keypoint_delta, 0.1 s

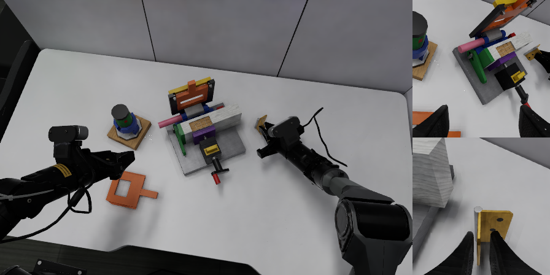R 169 822 369, -46 50 74, 85 0 53, 13. L -189 637 221, 48 68 55, 87 -46 -19, 60. Camera 870, 0 92 38, 100 0 0

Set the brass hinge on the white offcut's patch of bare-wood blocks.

R494503506505500504497500498 L500500500496502501504498499
